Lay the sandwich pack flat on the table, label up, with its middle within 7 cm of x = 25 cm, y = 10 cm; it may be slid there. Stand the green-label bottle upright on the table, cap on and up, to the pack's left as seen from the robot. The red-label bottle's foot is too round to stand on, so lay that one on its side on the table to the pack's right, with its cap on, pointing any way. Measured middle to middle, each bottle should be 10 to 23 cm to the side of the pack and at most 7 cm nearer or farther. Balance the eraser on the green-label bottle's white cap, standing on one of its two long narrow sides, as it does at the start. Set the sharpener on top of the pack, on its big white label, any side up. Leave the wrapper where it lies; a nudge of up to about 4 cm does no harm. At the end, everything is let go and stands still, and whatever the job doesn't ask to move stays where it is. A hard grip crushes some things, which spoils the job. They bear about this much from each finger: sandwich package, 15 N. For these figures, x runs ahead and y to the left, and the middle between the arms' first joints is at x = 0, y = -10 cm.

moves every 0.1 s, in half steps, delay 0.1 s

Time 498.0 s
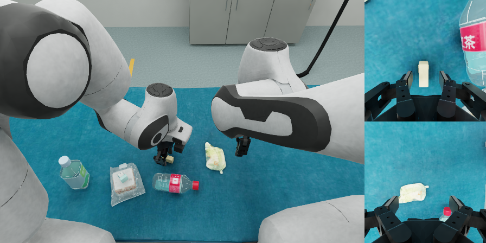C551 R540648349500600500486500401085e566533245 L481688360499600499465498406045e448535301

L506516503502500498460
L504514502502500498466
L504512503502500498475
L504510502502500498484
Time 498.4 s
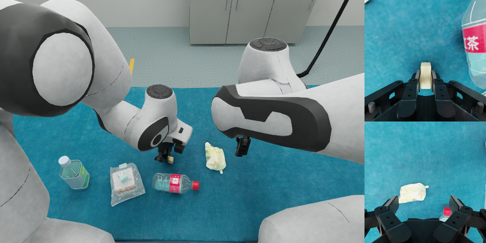C551 R540648349500600500486500401085e566533245 L482689360499600499465499406016e448535302

L504504502502500498484
L504496502502500498484
L504478502
L504460502
L502442502
L500430498
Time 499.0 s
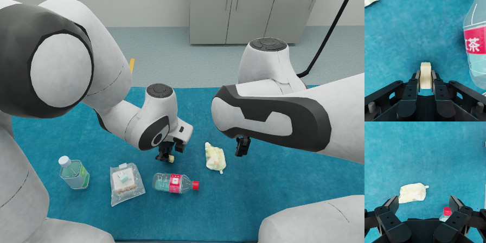C551 R541648349500600500486500401085e566533245 L483687361500600500466500406016e448534300

L493436495
L489446493
L489464489
L488480487
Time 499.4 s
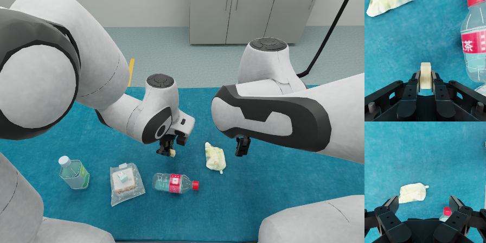C551 R541648349500600500486500401085e566533245 L484679362500600501466501406016e448532294

L488490485
L488494483
L488494483
L490494483
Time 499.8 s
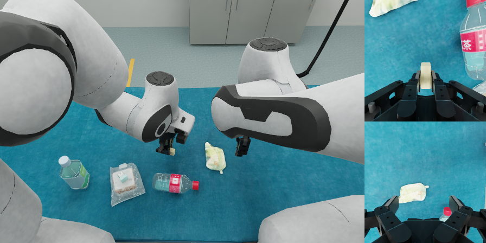C551 R540648349500600500486500401085e566533245 L483679362500600501466501406016e448531292

L490494487
L493494491
L496494497
hold
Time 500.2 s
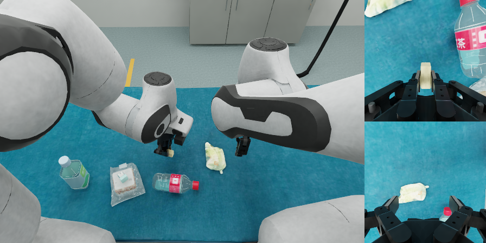C551 R540648349500600500486500401085e566533245 L482678360500600500465500406016e447531291

hold
hold
hold
hold
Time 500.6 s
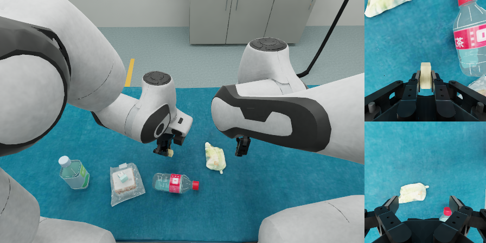C551 R540648349500600500486500401085e566533245 L482677360500600500464500407016e447530290

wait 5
L492496499498502500490
L483490496498504500490
L459470493500512500490
L436450490500518500490
L403424482502526502490
